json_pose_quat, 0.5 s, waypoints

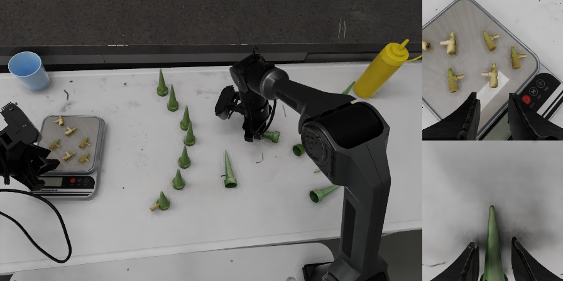R 372 -210 17, -10 -26 -96, 91 -41 2, 30. L 282 272 82, 35 -43 -83, -77 -63 0, 26. Camera 2 5 718, 44 -11 -89, -8 -99 9
{"right": {"position": [0.372, -0.210, 0.017], "rotation": [0.084, 0.831, 0.537, -0.114], "gripper": 0.030}, "left": {"position": [0.282, 0.272, 0.082], "rotation": [0.124, 0.866, -0.410, 0.259], "gripper": 0.026}}

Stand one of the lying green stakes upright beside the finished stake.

{"right": {"position": [0.369, -0.212, 0.017], "rotation": [0.083, 0.829, 0.538, -0.127], "gripper": 0.000}, "left": {"gripper": 0.025}}
